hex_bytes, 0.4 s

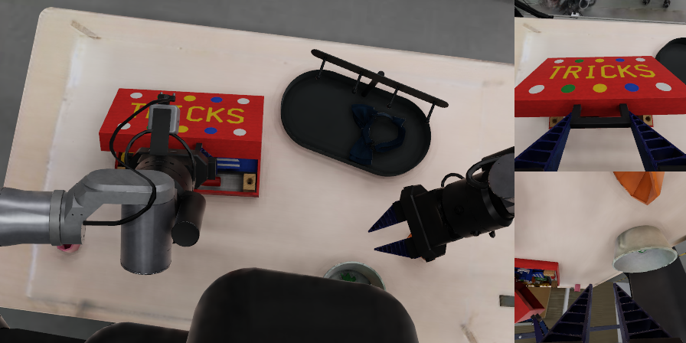R 207 1106 88, -61 78 -17, 29 1 -96, 31. L -132 1049 232, 3 83 55, 100 0 -5, 76. Camera 1222, 0 98 18, 100 0 0

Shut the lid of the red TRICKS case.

800800800800800800B525A67FA8B08018247FD531
